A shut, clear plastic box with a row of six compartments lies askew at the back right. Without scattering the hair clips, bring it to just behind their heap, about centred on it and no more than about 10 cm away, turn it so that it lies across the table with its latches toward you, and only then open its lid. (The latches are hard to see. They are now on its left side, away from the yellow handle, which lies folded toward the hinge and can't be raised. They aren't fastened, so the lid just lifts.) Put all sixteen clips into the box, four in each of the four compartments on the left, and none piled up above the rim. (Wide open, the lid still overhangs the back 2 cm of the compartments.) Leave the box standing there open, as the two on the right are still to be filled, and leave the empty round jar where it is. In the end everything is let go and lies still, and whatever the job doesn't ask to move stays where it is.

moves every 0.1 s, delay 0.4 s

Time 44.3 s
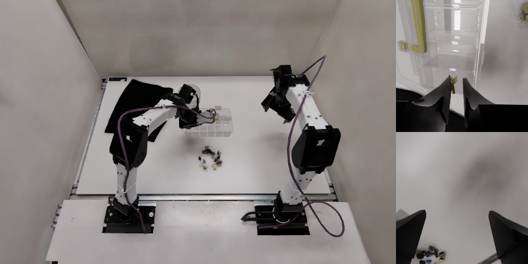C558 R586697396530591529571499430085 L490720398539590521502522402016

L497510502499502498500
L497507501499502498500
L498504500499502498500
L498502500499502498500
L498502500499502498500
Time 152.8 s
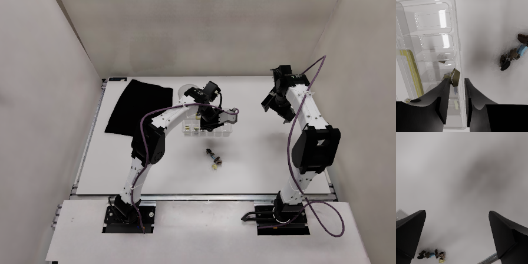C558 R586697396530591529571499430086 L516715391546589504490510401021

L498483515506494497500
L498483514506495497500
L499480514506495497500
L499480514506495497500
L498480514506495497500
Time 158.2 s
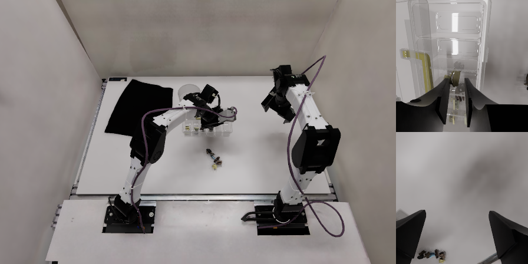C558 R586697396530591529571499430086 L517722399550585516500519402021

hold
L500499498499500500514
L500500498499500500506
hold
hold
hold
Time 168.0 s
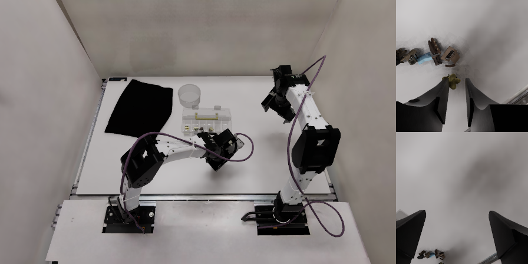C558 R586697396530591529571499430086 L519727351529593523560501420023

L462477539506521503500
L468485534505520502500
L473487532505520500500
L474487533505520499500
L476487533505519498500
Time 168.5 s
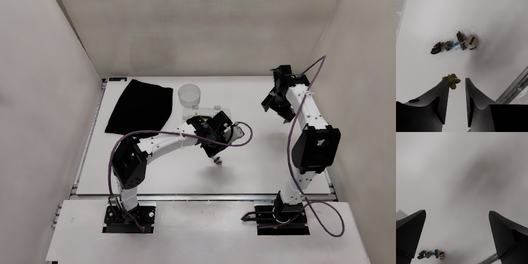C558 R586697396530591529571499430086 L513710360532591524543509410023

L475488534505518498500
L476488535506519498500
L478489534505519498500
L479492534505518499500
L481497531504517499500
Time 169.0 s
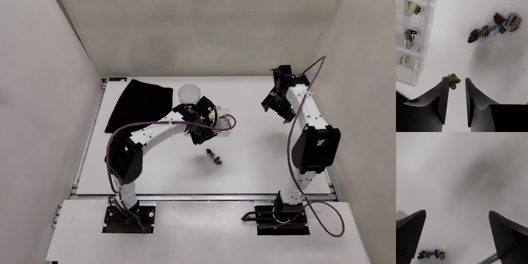C558 R586697396530591529571499430086 L501709374534591523528513405023

L484503525502516500500
L486505520501514500500
L491502515500512499500
L495503511500510498500
L498505509500508498500
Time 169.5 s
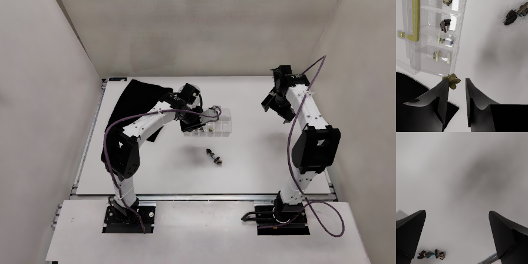C558 R586697396530591529571499430086 L491706388537590524514521403023

L499507507499507498500
L499509508499505498500
L499509508499505498500
L499509509500504498500
L500508510500504497500
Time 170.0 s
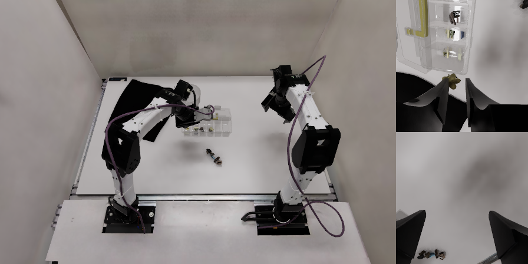C558 R586697396530591529571499430086 L487708392538590522505522403023

L501507509500504497500
L501506507500503497500
L501505505500503497500
L502503504500503497500
L502503503499503498500
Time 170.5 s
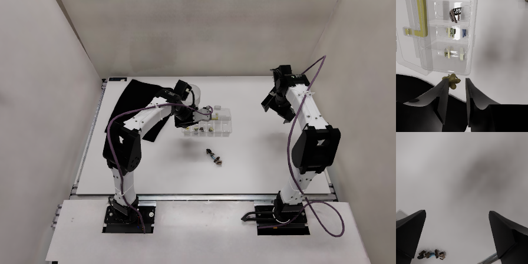C558 R586697396530591529571499430086 L486711394538590521502522402023

L501504502499502498500
L501504502499502498500
L501504502499502498500
L501504502499502498500
L501504502499502498500
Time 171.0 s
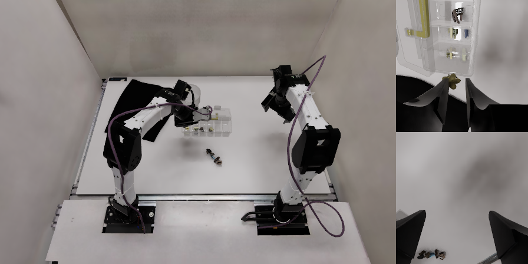C558 R586697396530591529571499430086 L486711395539590521501523403023

L501504502499502498500
L501504502499502498500
L501503502
L501502501
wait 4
L500505502
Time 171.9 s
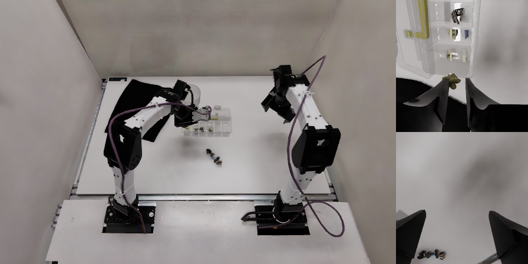C558 R586697396530591529571499430086 L486712396540589520500522402023

L500511503
L500519505
L499524504
L499522503
L500518503
L502513504
L502512503
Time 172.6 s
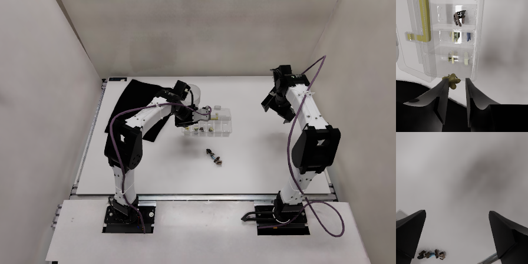C558 R586697396530591529571499430086 L486714397541589520499522403023

L502513502
L501513500
L502513500
L501513500
L501510499
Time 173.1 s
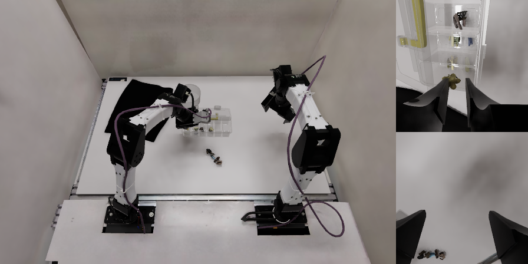C558 R586697396530591529571499430086 L487720399541589520499522403023

L501508498
L500505497
L500504497
L500504497
L500504496
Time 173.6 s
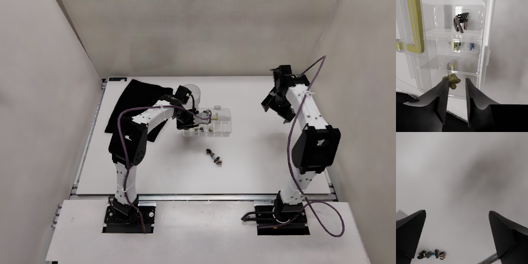C558 R586697396530591529571499430086 L487723400541589520499523403023

L500504496
L500504496
L500504496
L499504496
L500504496
L500504496
L500504496
L500504496
L500504496
L500504496
L500503497
L500502499
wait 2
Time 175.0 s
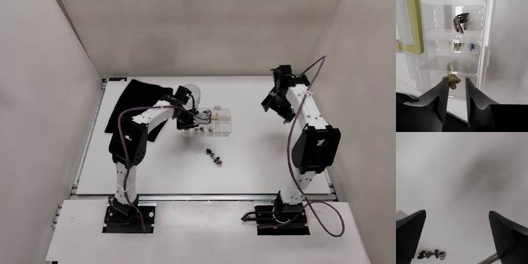C558 R586697396530591529571499430086 L487724400541589520499523403023

hold
hold
hold
L500499500500500500514
L500499500500500500506
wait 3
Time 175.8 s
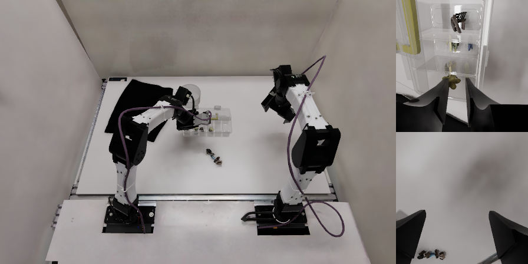C558 R586697396530591529571499430086 L487725399541589520499522402024

hold
hold
hold
hold
L501480495
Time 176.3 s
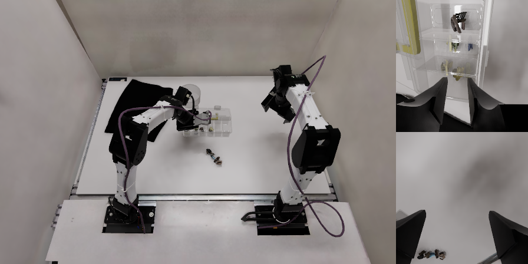C558 R586697396530591529571499430086 L487725399541589520499522402029

L503462491
L509447482499504500507
L516435476499507500507
L529447459496517501505
L539463445492525503500
L544483434489533505500
L545494431487537507500
L538512440486535508500
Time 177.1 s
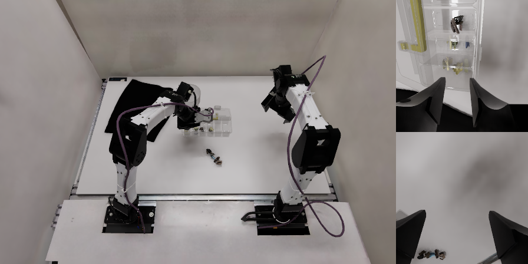C558 R586697396530591529571499430086 L489718398540590517497520402035

L529526448486531508500
L515532462488524507500
L507529473491518505500
L503518485495512502500
L501510491498507500500
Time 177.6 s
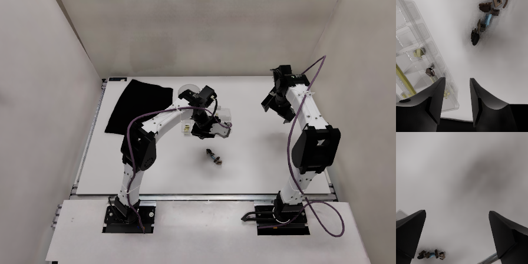C558 R586697396530591529571499430086 L509711377538592492458510410036

L499506492498504500500
L499505492498503500500
L500502493499503500500
L501501494
L500500493
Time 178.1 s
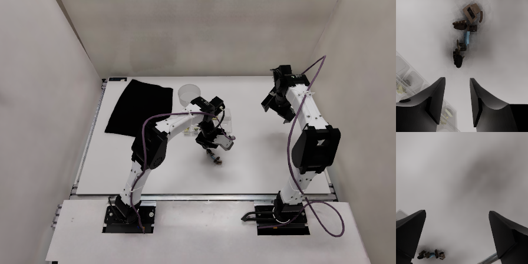C558 R586697396530591529571499430086 L512721371531593479443500418036

L500500493
L500500493
L500500493
L500500493
L500500493
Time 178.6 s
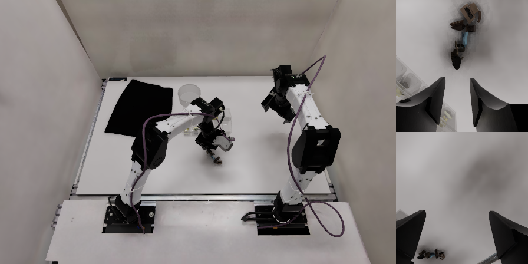C558 R586697396530591529571499430086 L512722370531593479443500418036

L500500493
L500500493
L500500493
L500499495
L499498497
L499497499
L499497499
L499497500
L499497500
L500497500
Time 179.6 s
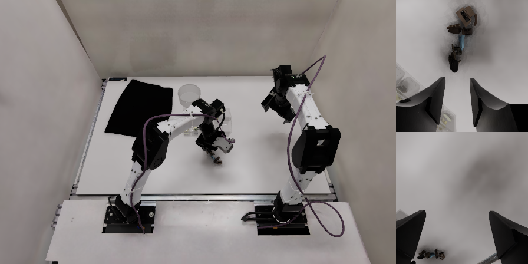C558 R586697396530591529571499430086 L512723369530593477441499419036

L500497500
L500497499
L499497499
L499497500
L500497500
L500496500
L500496500
L500504500
L501510500
L500514499
L502512500
L503510501
L503509502
L503507502
L502508502
L502508501
L501510500
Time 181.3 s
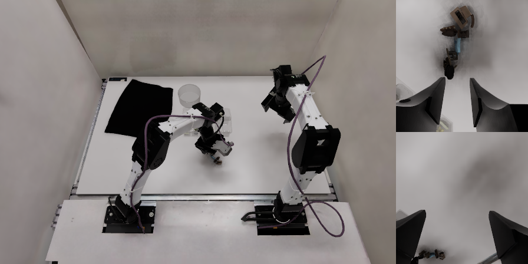C558 R586697396530591529571499430086 L511728368529593476441498419036

L500509500
L501506500
L500505500
L500504500
L500504499
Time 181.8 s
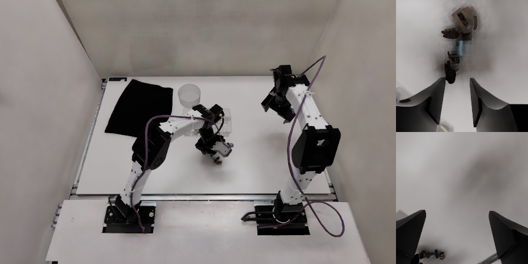C558 R586697396530591529571499430086 L512730368530593477441500419036

L500504500
L500504499
L500504499
L500504500
L499504499
L499504499
L499504499
L500503500
L500503500
L500503500
L500503500
L500502500
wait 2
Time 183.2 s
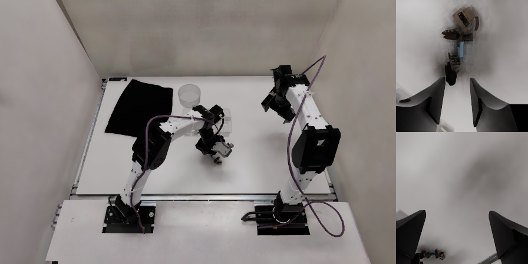C558 R586697396530591529571499430086 L512731368530593478441500419036

hold
L500501500499499500494
L500501500499499500494
L500500500499499500488
L500500501500499500488
L500499501500499500488
L500499502500499500488
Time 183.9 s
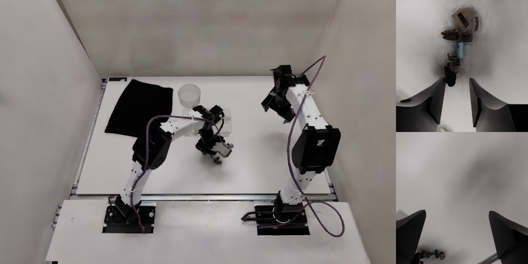C558 R586697396530591529571499430086 L512731368530593477441499419035

L500499501500499500489
L500499501500499500490
L501499502500499500494
L501499502500499500494
L501482502501497499494
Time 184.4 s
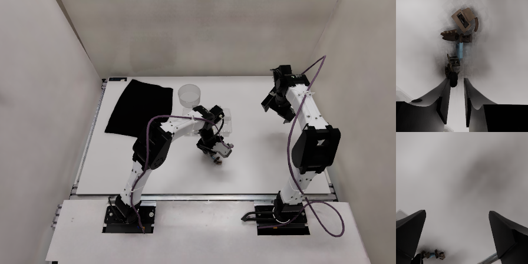C558 R586697396530591529571499430086 L512731368530592477441499420019

L501466502502495499504
L500448504503491498500
L499433506505488497500
L492427513507482496500
L485425520509477496500
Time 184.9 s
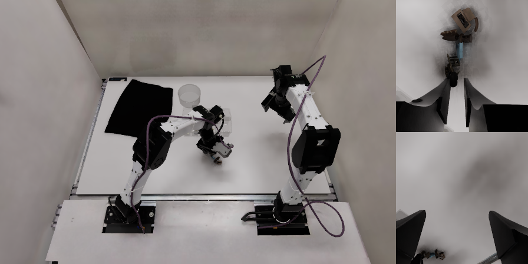C558 R586697396530591529571499430086 L512731368530592477441499419019

L478441529510473496500
L472457537511470497500
L467474544511469497500
L466483548512469497500
L475486538511476497500
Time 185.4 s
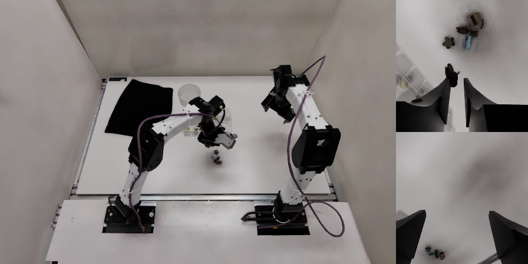C558 R586697396530591529571499430086 L514717370536592483450503414019

L478485541512479497500
L480482544512481496500
L480481543512483496500
L480488540510486497500
L484496535509489498500
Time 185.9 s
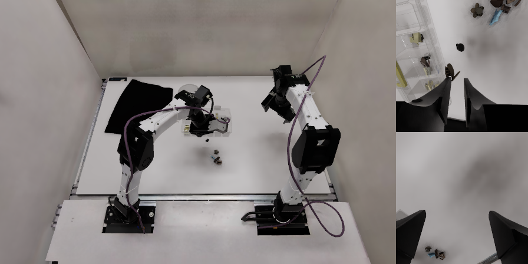C558 R586697396530591529571499430086 L504711381539592500478509403019

L491504527508492499500
L494511522506494499500
L494520518505495500500
L494522517504495500500
L493517517504495500500
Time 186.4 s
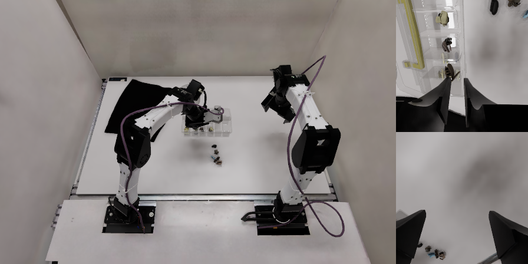C558 R586697396530591529571499430086 L498711392542590513494517402019

L495513517504495500500
L496513516504495500500
L496516514503496501500
L495519513503496501500
L494521511502496502500
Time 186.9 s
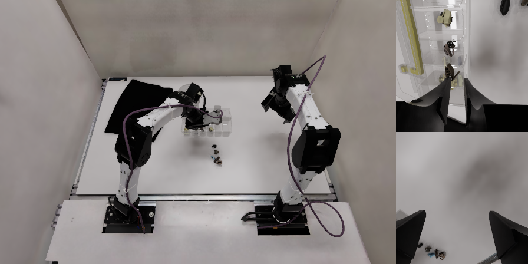C558 R586697396530591529571499430086 L498717395542589515495518402019

L494523510501496502500
L494524508500496503500
L494524507499496503500
L495514508501496502500
L495501510503496501500
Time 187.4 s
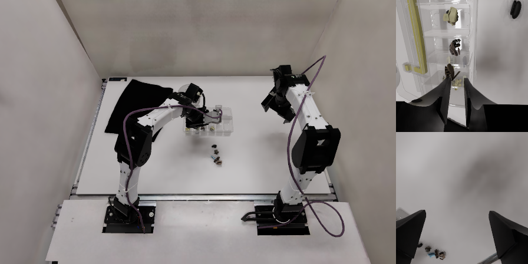C558 R586697396530591529571499430086 L499718397544588518496522403019

L495500510503497501500
L495500510504497501500
L496500509504497501500
L496500509503497501500
L495500510503497501500
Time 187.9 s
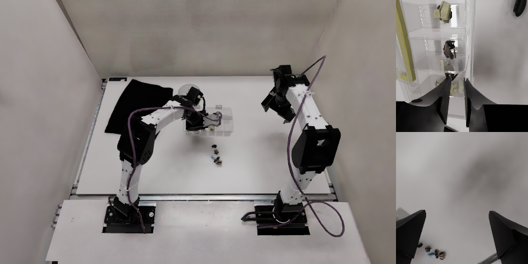C558 R586697396530591529571499430086 L498724397542589515496519402019

L495500510503497501500
L496500509503497501500
L496500509503497501500
L496500509504497501500
L495500509503497501500
L495500509503497501500
L495500510503497501500
L496500509503497501500
L496500509503497501500
L496500509503497501500
L496500510504497501500
L496500509503497501500
L496500509503497500500
L496500507503497500500
L497500507503497500500
L497500507503498501500
L496500507503498501500
L496500506502498501500
L496500506503498501514
L496500506502498501506
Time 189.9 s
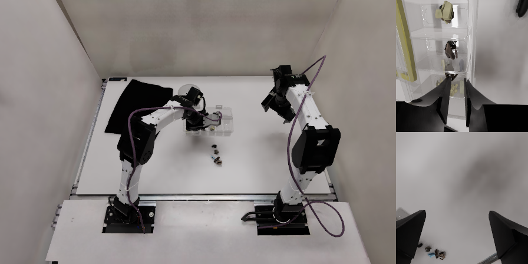C558 R586697396530591529571499430086 L498725397542589516497519402019

L496500506502498501500
L496500505
L496500505
L496499505
L496499505
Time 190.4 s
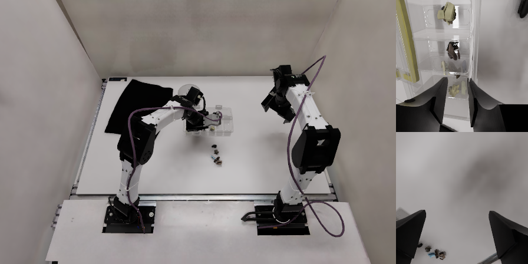C558 R586697396530591529571499430086 L498725398542589517497520402027

L496499505
L496499505
L497482501
L499464497
L503449491501500501506
L508437486501500500506
L523448472496503501505
L536463458491506502500
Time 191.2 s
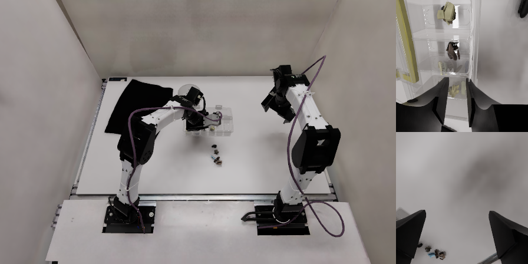C558 R586697396530591529571499430086 L498724398542589517497520402025

L545479449487509503500
L547499446483510505500
L534523453481507506500
L523534461483505506500
L510529473488502503500
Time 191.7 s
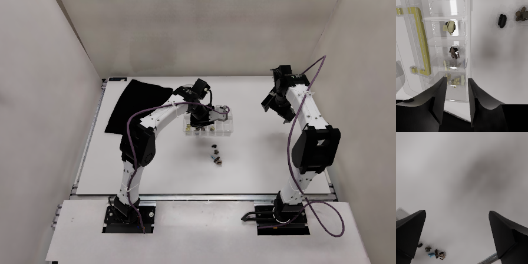C558 R586697396530591529571499430086 L506709393542590514493519402031

L507520482492501501500
L503513489495500499500
L504509494497499498500
L504507495498500498500
L505504496
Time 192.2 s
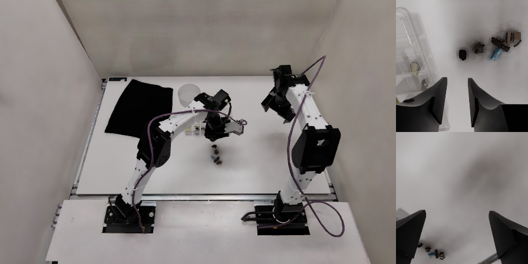C558 R586697396530591529571499430086 L519718380536593496482502402031

L505501496
L505500495
L504500495
L503500494
L503500494
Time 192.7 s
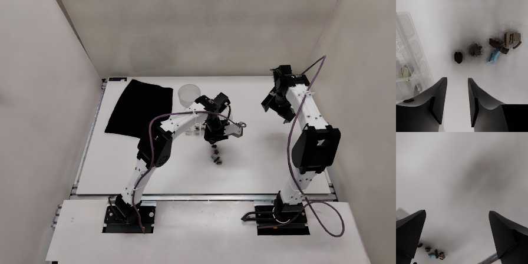C558 R586697396530591529571499430086 L518722379535593494482501402031

L503500494
L504499495
L504499495
L504499495
L503499495
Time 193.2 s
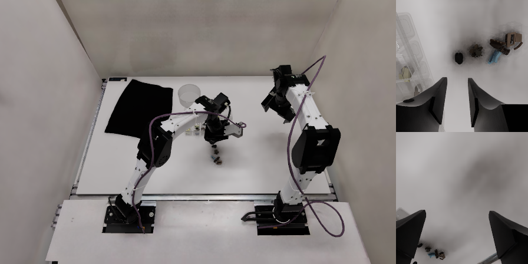C558 R586697396530591529571499430086 L518722379535593494482501402031

L503499495
L503499495
L503498496
L503498496
L503498496
L503498496
